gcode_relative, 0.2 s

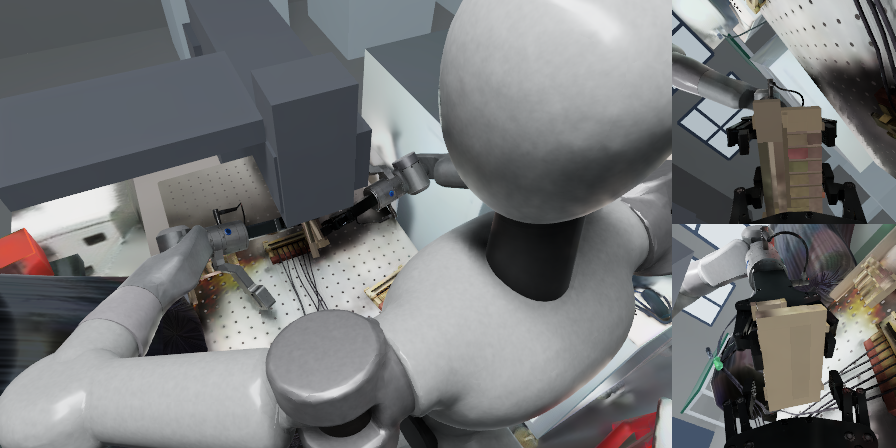R 396 31 103, -15 99 -3, 65 8 -76, 70. L 423 54 126, 4 -97 -25, 61 22 -76, 53. Camera -132 297 816, 56 -32 -76, -49 -87 0

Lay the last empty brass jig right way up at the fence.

T1 G91 G1 X0.0 Y0.0 Z0.0 A0.0 B0.0 C0.0 S70.4
T2 G91 G1 X17.5 Y19.6 Z10.5 A0.7 B1.9 C7.2 S12.1
